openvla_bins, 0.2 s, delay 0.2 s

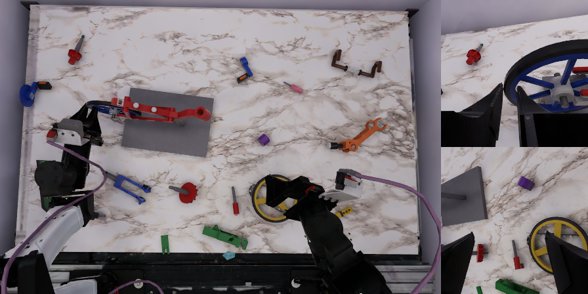R 150 81 668, -14 -74 66, 83 27 48, 89. L -324 -95 740, 12 -99 12, 99 13 8, 14. Camera 853, 1 -8 -100

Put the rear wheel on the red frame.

128 128 128 128 128 128 255 131 128 128 128 128 128 0
